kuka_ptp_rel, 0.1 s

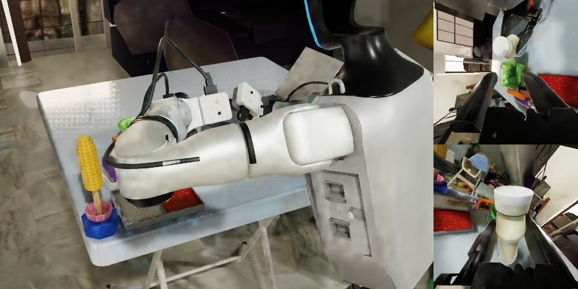R joints -45 -64 58 -16 32 0 -27, 354 -85 127, 88 46 -11, 44 -72 54, 42. L joints -75 68 -66 -20 -6 6 -15, 327 9 171, 52 -73 -44, -46 19 -87, 42. Camera -261 594 571, 58 -66 -48, -75 -66 0

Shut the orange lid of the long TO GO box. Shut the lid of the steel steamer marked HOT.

R: PTP_REL {A1 1.45, A2 -0.29, A3 -0.99, A4 1.22, A5 3.24, A6 -2.61, A7 1.74}
R: GRIP(0.0)
L: PTP_REL {A1 1.38, A2 -1.31, A3 0.18, A4 -2.44, A5 -1.00, A6 6.20, A7 3.23}
L: GRIP(34.8)
